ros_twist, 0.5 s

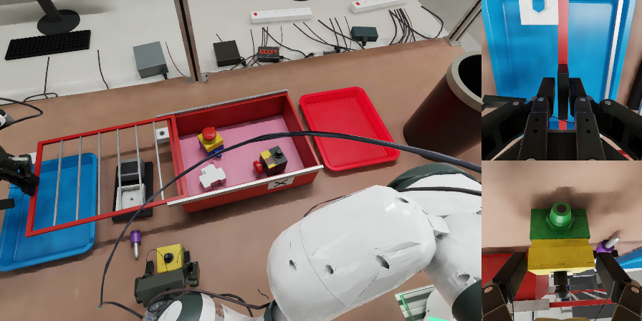R 288 161 52, 71 7 -70, -4 100 6, 82. L 554 495 149, 0 0 -100, 3 -100 0, 17. Camera 143 -7 790, 47 -10 -88, -22 -98 -1

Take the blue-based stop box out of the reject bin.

right_twist: {linear: {x: 0.068, y: -0.032, z: 0.140}, angular: {x: -0.04, y: 0.20, z: 0.14}}
right_gripper: {position: 0.083}
left_twist: {linear: {x: 0.000, y: 0.000, z: 0.000}, angular: {x: 0.00, y: 0.00, z: 0.00}}
left_gripper: {position: 0.016}
